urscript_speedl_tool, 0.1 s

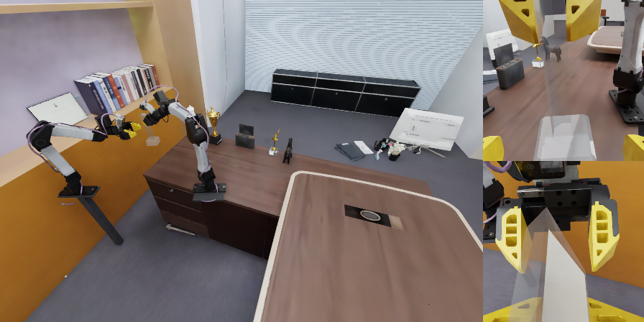R -579 565 1053, -88 47 0, 2 4 100, 20. L -648 620 1047, 100 0 -2, -2 0 -100, 67. Camera 908, 0 64 77, 100 1 0

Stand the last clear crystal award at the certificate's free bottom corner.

speedl(in_tool([0.010, -0.002, -0.006, -0.02, 0.01, -0.02]), a=5) # right
rq_move(219) # right
speedl(in_tool([0.000, 0.000, 0.000, 0.00, 0.00, 0.00]), a=5) # left
rq_move(72) # left
